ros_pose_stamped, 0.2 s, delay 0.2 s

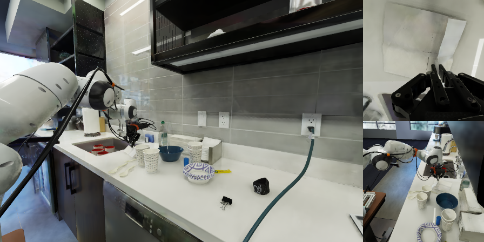R 608 514 58, 9 11 -99, -99 -4 -9, 9. Camera 112 -436 347, 73 67 -10, 68 -74 0
pose: {position: {x: 0.6077, y: 0.5139, z: 0.0579}, orientation: {x: -0.723, y: 0.687, z: 0.006, w: 0.070}}
gripper: {position: 0.0086}

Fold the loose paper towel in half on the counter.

pose: {position: {x: 0.6198, y: 0.5198, z: 0.0271}, orientation: {x: -0.727, y: 0.681, z: -0.010, w: 0.082}}
gripper: {position: 0.0000}
